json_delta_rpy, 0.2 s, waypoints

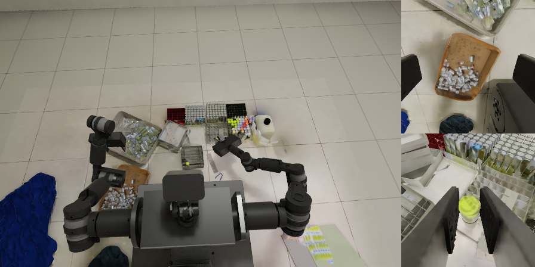R 538 -177 152, 67 41 -62, 52 -85 0, 17. L 418 405 323, 0 -1 -100, 1 -100 1, 86. Camera -100 -36 1480, 46 -2 -89, -5 -100 0

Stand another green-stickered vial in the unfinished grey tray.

{"right": {"position": {"x": -66.8, "y": 83.2, "z": 5.1}, "rotation": {"roll": 0.1, "pitch": 0.1, "yaw": 25.7}, "grip": 0.14}}
